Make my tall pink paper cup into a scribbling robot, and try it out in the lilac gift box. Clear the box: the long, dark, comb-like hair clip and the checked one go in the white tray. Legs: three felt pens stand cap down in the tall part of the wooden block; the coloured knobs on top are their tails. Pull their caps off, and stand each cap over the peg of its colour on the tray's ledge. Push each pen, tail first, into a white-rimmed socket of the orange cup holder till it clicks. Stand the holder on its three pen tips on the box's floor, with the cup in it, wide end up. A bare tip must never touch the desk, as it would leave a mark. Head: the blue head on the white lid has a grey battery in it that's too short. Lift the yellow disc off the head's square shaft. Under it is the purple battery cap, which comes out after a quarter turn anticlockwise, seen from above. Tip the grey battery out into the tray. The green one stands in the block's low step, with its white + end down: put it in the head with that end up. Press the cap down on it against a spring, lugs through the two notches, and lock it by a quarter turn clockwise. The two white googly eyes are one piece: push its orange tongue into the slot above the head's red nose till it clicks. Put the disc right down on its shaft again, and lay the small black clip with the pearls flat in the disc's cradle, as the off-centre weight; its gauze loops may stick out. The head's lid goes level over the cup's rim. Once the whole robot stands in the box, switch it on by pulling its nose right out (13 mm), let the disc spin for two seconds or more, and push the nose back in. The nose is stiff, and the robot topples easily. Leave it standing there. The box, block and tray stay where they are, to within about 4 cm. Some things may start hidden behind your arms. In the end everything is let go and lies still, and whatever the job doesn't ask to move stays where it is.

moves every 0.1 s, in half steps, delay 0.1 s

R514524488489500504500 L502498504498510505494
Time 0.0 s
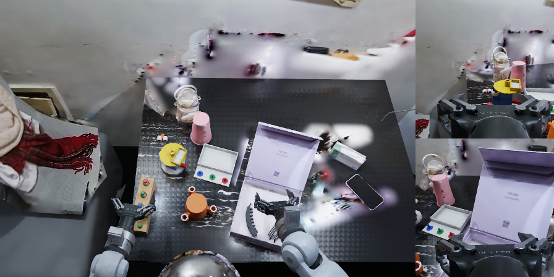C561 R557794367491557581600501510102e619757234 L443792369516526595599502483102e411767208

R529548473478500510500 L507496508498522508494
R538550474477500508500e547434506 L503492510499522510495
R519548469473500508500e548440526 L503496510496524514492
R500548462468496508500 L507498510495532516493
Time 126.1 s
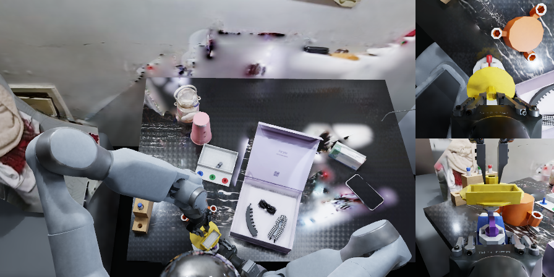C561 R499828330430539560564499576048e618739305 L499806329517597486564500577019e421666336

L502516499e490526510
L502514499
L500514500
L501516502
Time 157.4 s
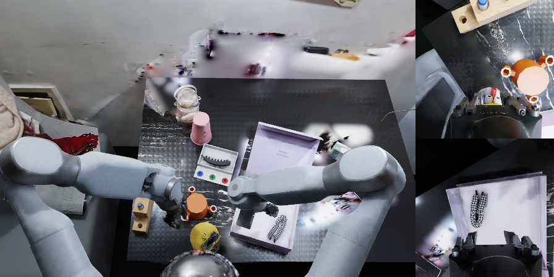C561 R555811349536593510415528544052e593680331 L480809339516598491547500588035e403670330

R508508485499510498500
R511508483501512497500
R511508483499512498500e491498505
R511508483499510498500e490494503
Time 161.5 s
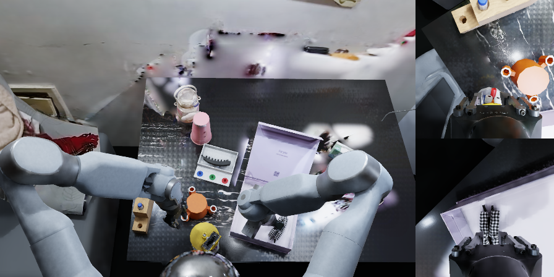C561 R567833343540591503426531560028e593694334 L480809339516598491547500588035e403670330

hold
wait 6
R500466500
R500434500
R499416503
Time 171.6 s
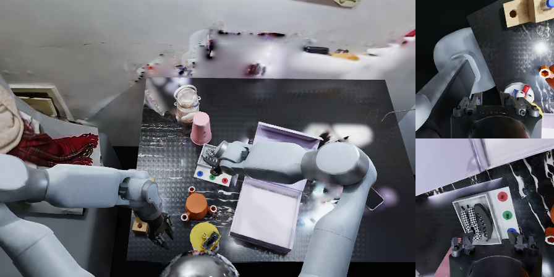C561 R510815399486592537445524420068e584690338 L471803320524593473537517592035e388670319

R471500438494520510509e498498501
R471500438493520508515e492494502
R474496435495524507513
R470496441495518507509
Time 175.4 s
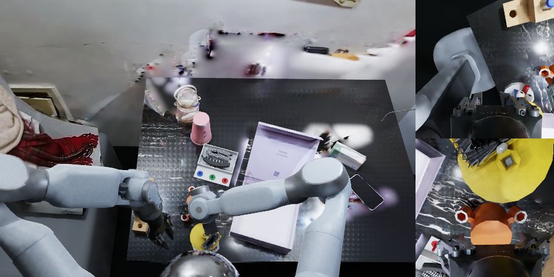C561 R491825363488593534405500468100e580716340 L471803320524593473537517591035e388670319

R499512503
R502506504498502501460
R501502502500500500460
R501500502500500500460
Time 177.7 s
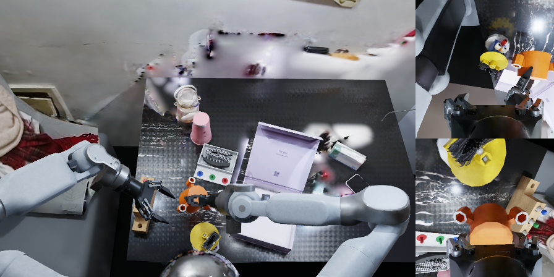C561 R489799361444574537417450474079e615717317 L476769340577558475513525596092e366684296

R501464493499506537490 L503442539489480472509
R501462497500508538490 L503440539489480472500
R502464495500508538490 L502440538489480472500
R502466495499506537490 L502440538489482472500
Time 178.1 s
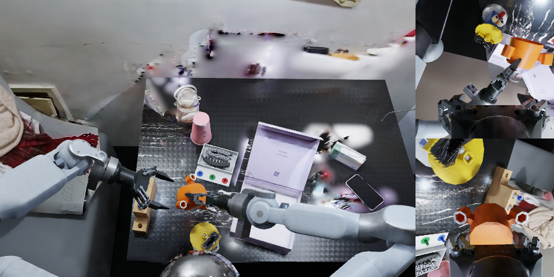C561 R489792360429558540431431477079e624720306 L477758347589541482505530595100e363688293

R502466495499506537490 L504440537489482472500
R502464499501506536490 L503440539489480472500e489530483
R504468498501508536490 L501466522493488483500e491522487
R504466500499508537490 L498492505497496495500
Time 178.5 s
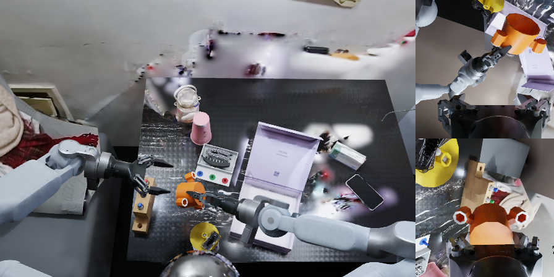C561 R488784359417537543451415479079e628723297 L478746354597522492500536593101e361692290

R504468498499506537490
R503466501499506537490
R504470498499506535490e499534478
R504468500499508537490e497538481
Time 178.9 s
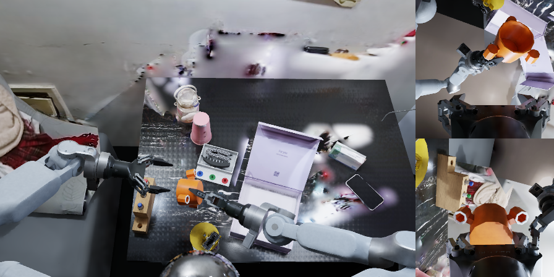C561 R488776358412513546475405480079e630727292 L478746355597521492499537593101e361693289

R504468500499508537490
R501470497499506537490
R499468498499506537490
R499468498499506537490
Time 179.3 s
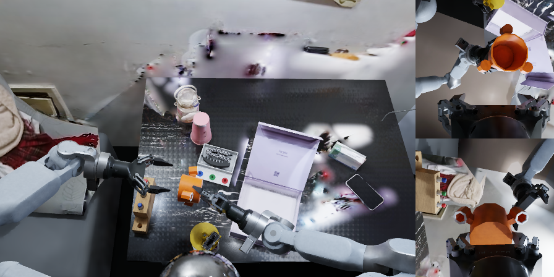C561 R489768357414489550501402480079e628735290 L478746355597521492499537593101e361693289

R499466498499506537490
R499468498499506537490
R499466498500506538490
R499468498500506538490
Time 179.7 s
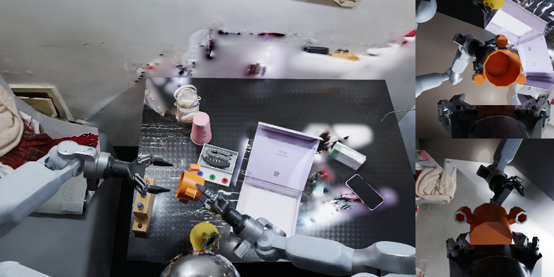C561 R489760356422466553527406479079e624743290 L478746355598521492499537593101e361693289

R497484499500504521490
R498486501499502519490
R501476502499504523490
R497478499499504523490
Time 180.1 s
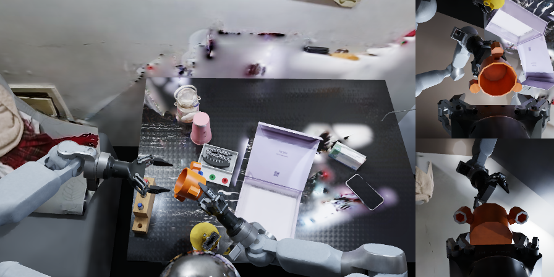C561 R489756355431453555543412478079e619751291 L478746355598521492499537593101e361693289

R500488500500502513490
R501490502501502511490
R501486502500502513490
R497486499500502516490
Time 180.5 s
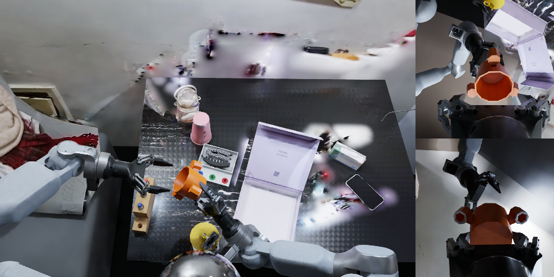C561 R489752355438445556553418477079e615756291 L478746355598521492499537593101e361693289

R500486500500502516490e479530491
R500486500500502516490e479530491
R501490502500502509490
R499498503
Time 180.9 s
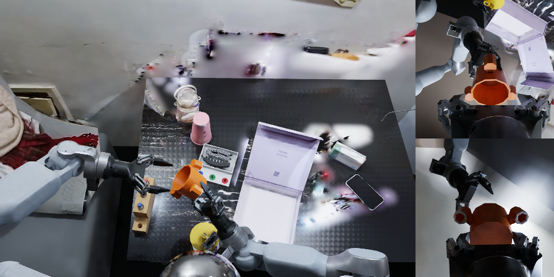C561 R489750354444439557560423477079e612760290 L478746355598521492499537593101e361693289

R502500504
hold
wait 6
L518504499498500501500
L536508499496498502500
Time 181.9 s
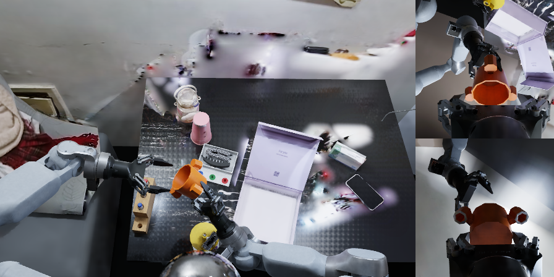C561 R490750355444439557560423477079e612760290 L478746355598521493499537593101e361693290

L529506495
L524504494
L525506500
L526504497
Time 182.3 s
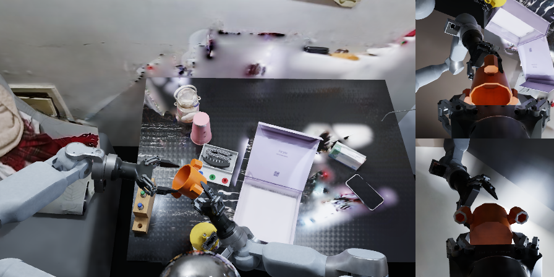C561 R490750355445439557560423477079e612760290 L484747354597521493498539592101e362692292

L520504498
L518504499
L518504499
L517502498
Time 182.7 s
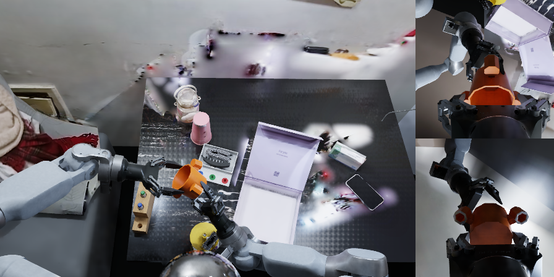C561 R490750355445439557560423477079e612761290 L488748354597522493498539592101e363691295

L515502499
L512502500
L507500501500500500460
L503498501500500500460
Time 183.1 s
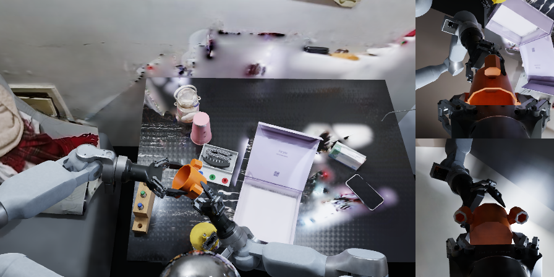C561 R490750355445439557560423477079e612761290 L490749354597521493498539592096e364691297

L501500502500500500460
L501500502500500500460
L503500501500500500460
L500500500500500500460
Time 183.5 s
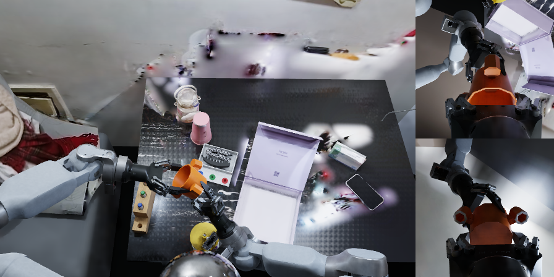C561 R490750355445439557560424477079e612761290 L490749354597521493498539592084e364691297

L500500500
L503498501
L501498502
L500500500
R500500500500500500523
R500500500500500500523
R500500500500500500520
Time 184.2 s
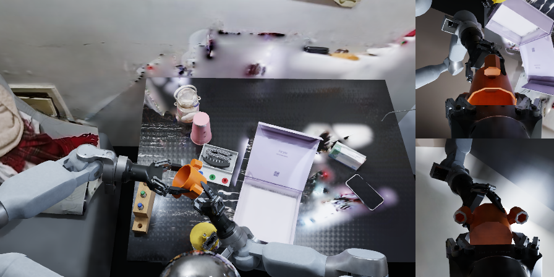C561 R490750355445439557560424477087e612761290 L490749354597521493498539592084e364691297

R500500500500500500506
hold
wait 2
R509510491 L479518507502504508490
R519522481 L458538514504506516490
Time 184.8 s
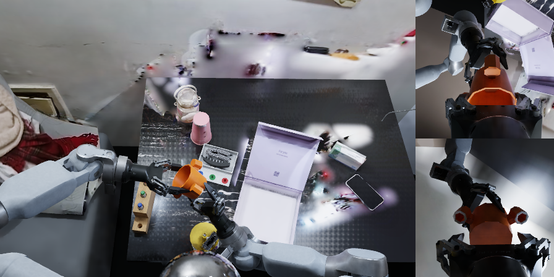C561 R490750354445438557561424476101e612760289 L489750353597523491499539592084e364691297

R523532476 L449542523505504518490
R529532470 L440542524506500524490
R533532464 L432540521507500533490
R520528478e510506467 L437526509506498536490
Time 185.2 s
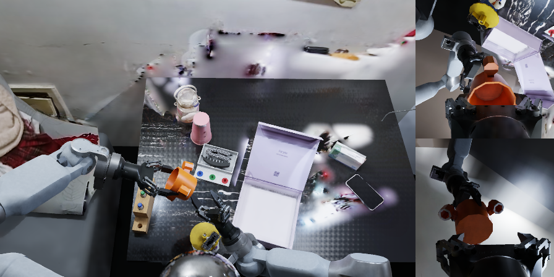C561 R495755349445438556561424476101e614760286 L480758355592537489497536593084e364690295

R507516492e504508473 L449516494507498533490e481504453
R503502501 L454520482507498533490e479514450
L454526477504498532490
L455532477503498530490
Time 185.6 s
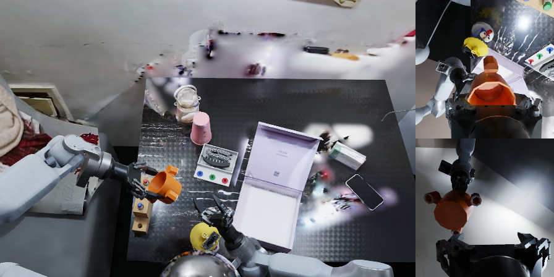C561 R496757348445439557560424476101e615761283 L468764353580560492486531594084e360690286

L454544475502496529490
L467534481502496520490
Re500508484 L470534482502498517490
Re499508482 L461546483503498521490
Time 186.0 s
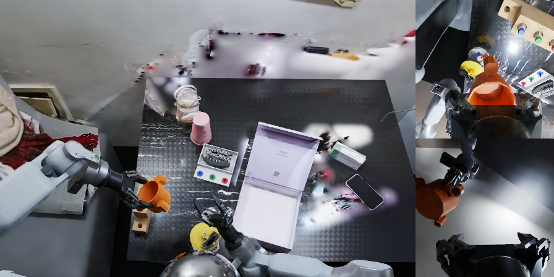C561 R496757347444439556560424477101e615761282 L458773349566575495478526594084e358694279

L462548480502496520490
L463548479501496518490
L464550481500496516490
L466546484500498516490
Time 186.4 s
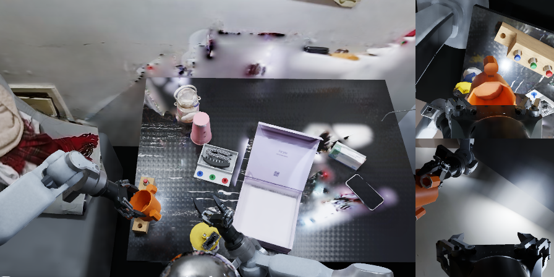C561 R496757348445439557560424476101e615762280 L451783345557582496473523593084e357697275

L479528491500498509490
L485522492501498506490e498514488
Re499508485 L481524494502498508490
Re499508485 L483524493499498507490
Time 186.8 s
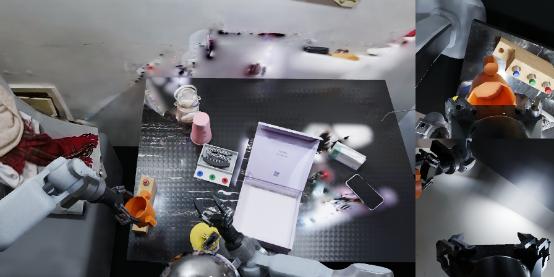C561 R496757347444439557560424477101e615762280 L446790343550586497470521593084e356700273

L485520494499498507490
L486518496
L491514496502500504490
L491514496
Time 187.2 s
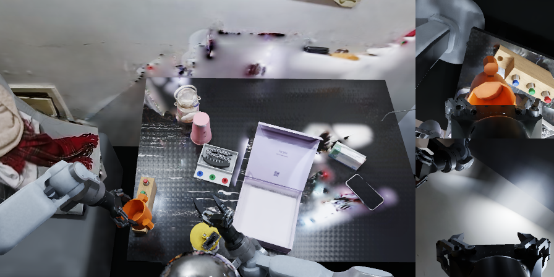C561 R496757347445439557560424477101e615763278 L443793342547588498468520593084e356701272

L491512496500500504490
L491512496
L492512498
Re499506489 L496508500
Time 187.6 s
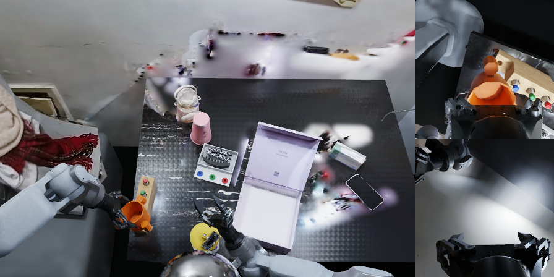C561 R496757347445439557560424477101e615763278 L442796341545589498468519593084e356702271

Re499506489 L496502502
hold
hold
hold
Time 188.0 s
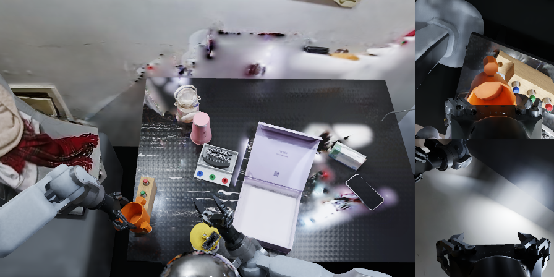C561 R496757348445439557560423477101e615764277 L442796340545589497468519593084e356701272

L495500503499500514490
L492500502498502526490
L497496499500506530490
L495500496497506529490
L494500497497506529490
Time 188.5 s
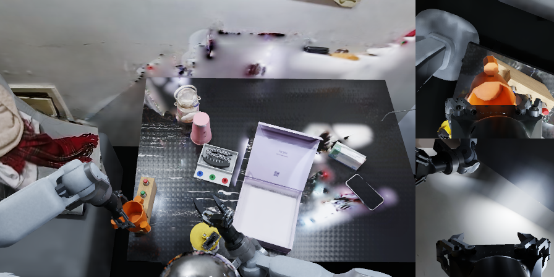C561 R496757347445439557560424477101e615764277 L440796341527596495466514593084e361688283

L487500500499506532490
L492500498499504519490e550418550
L496500497501504506490
hold
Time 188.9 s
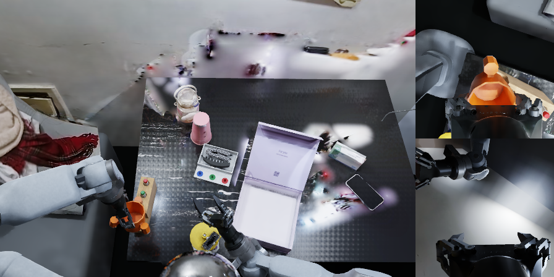C561 R496757347445439557560424477101e615764277 L438797340514599494467510594084e369672294

hold
hold
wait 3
L498508501
L498516501498498501490
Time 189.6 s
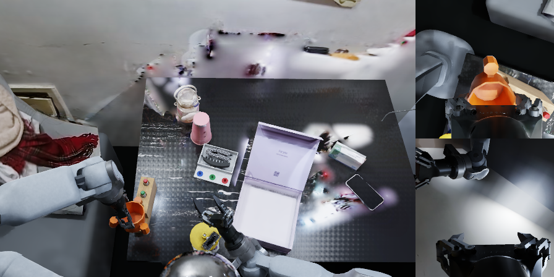C561 R496757347445439557560424477101e615764277 L439797341514599495467509594084e369671294

L498524496e523476526
L499528498e531468531
L494528497
L495526496
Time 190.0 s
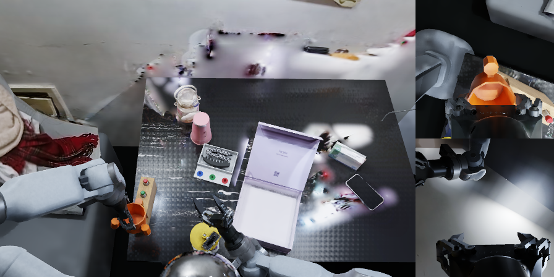C561 R496757347445439557560424477101e615764277 L439801341514599495467510594084e373668298

L498520496e528476526
L499512498e537462526
L494510501
L497512499
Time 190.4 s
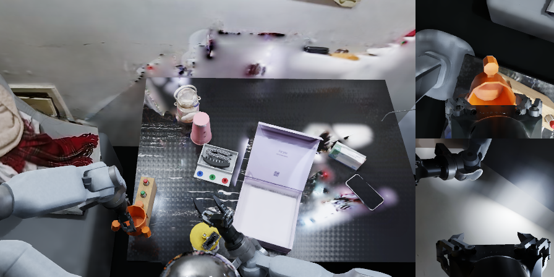C561 R496757347445439557560424477101e615764277 L438805340513599495467510594084e378664303

L499516498e530478522
L499518494e538474527
L493512495
L496506497
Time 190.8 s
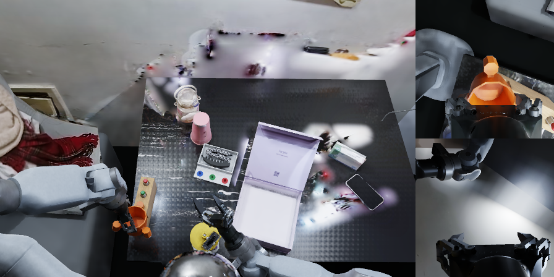C561 R496757347445439557560424477101e615764277 L439807340514599495467509594084e382661306

L496504497e508494507
L497504495e507494505
L497504495
L498504496
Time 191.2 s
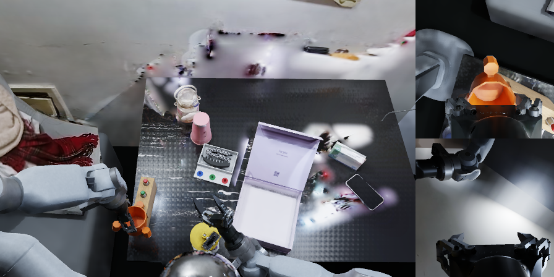C561 R496757347445439557560424477101e615764277 L439807340514599495467510594084e383660307

L498504496
L498504496
L498504496
L498504496
L498502496
L498502496
L498502496
L498502496
L498502496
L498502496
L498466496
L498428496
L504406503e524426444
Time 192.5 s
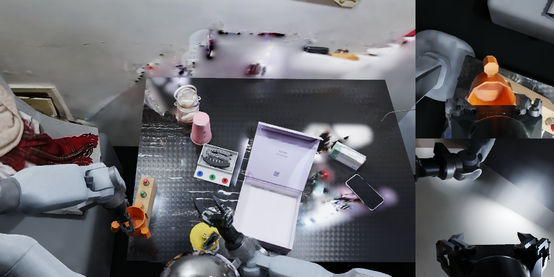C561 R496757347445439557560424477101e615764277 L438803340513599494466510594084e384657304

L503408501e534424445
L498408501
L500408500
L511432517504508495490
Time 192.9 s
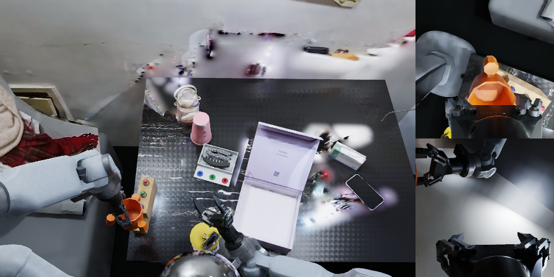C561 R496757347445439557560424477101e615764277 L438784339513599494467510594084e388645293

L523458531506514490490e517480489
L532490546508520486490e509502520
L536512558512524484490
L539530554508524482490
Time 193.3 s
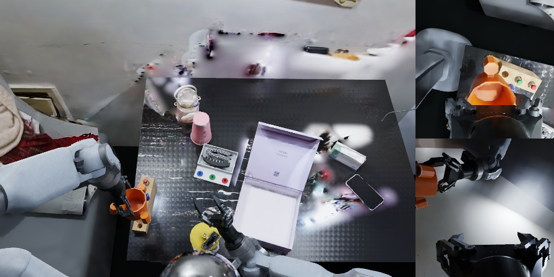C561 R496757347445439557560424477101e615764277 L445779347522598497482507598084e389643292

L538534552509522484490
L523524538508514489490
L524528535508512489490
L528536539509516488490
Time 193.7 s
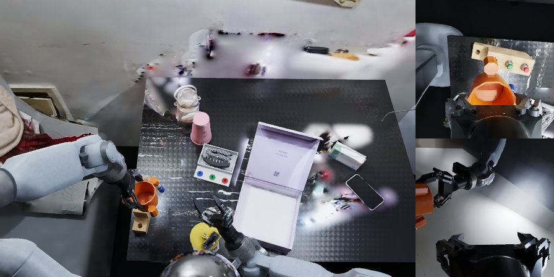C561 R496757347445439557560424477101e615764277 L450784355530595499494503600084e388649300

L525538537509514491490
L519530531507510492490
L515524524505508493490
L511520519504506495490
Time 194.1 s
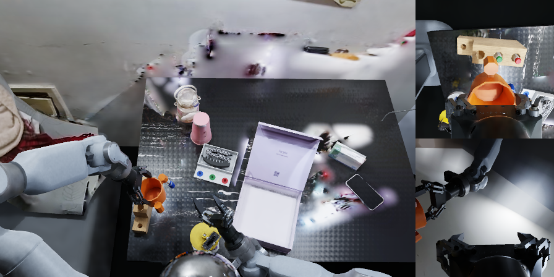C561 R496757347445439557560424477101e615764277 L455791361536593501504498600084e388655308

L510516518504506495490
L508514514503504496490
L507512512504504498490
L507510512
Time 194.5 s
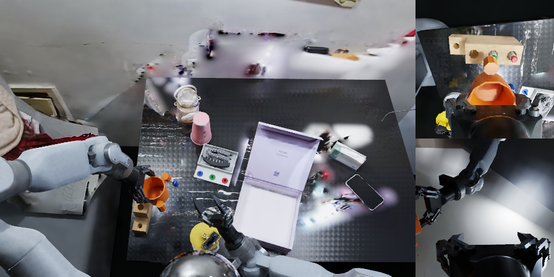C561 R496757347445439557560424477101e615764277 L457795363539592502508495600084e388659311

L507508510503504496490
L507508512
L503506510
L504502507
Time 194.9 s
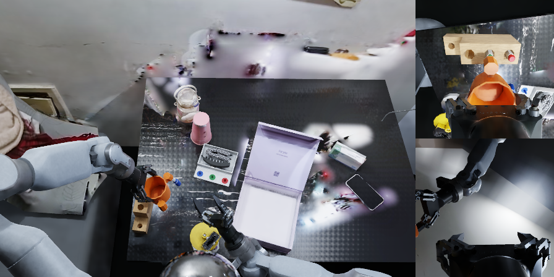C561 R496757347445439557560424477101e615764277 L458797365540592502509494599084e389660313

L504500503
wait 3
L501506502502502499490
L501512502
L500522500
